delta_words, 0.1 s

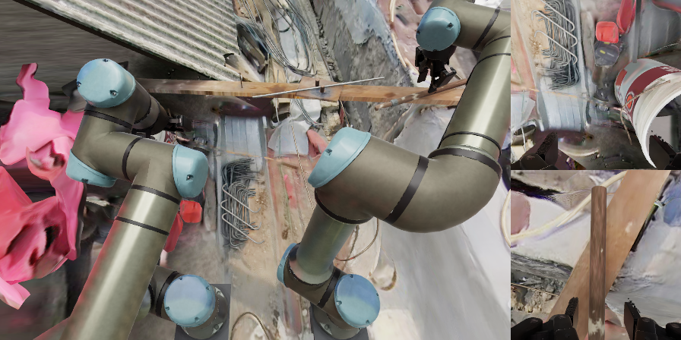R 507 524 671, 27 96 6, 25 0 -97, 48. L -242 535 499, -2 87 49, -100 -2 -1, 88. Camera 1050, -1 82 57, 100 1 0

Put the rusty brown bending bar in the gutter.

R right 1 down 9 away 1 close 1
